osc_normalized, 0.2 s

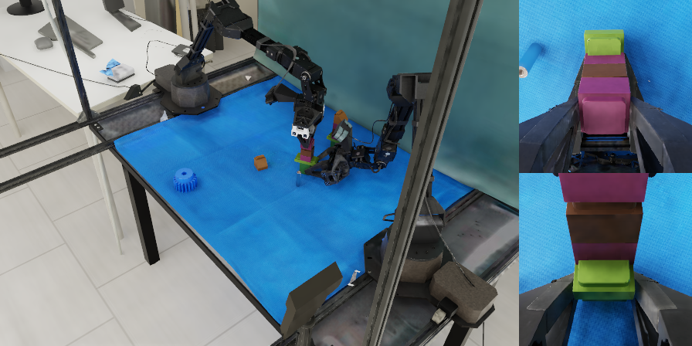R 73 -61 18, -44 79 -42, 88 48 -1, 31. L 67 -47 108, -1 -1 -100, 88 48 -1, 31. Camera -711 -804 891, 48 60 -64, 78 -63 0

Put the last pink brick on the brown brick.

[0.002, 0.001, -0.004, 0.000, 0.000, 0.000, 0.58, 0.006, -0.008, -0.007, 0.006, 0.006, 0.007, 0.58]
